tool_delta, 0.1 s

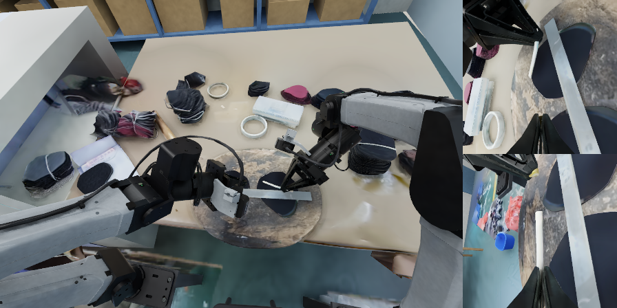R 95 472 194, -73 52 -44, 10 72 69, 5. L -15 457 201, 77 57 28, -24 67 -71, 4. Camera 556, -7 85 53, 100 9 0

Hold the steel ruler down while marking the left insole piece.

R513489500500504499495 L510493501502505504496
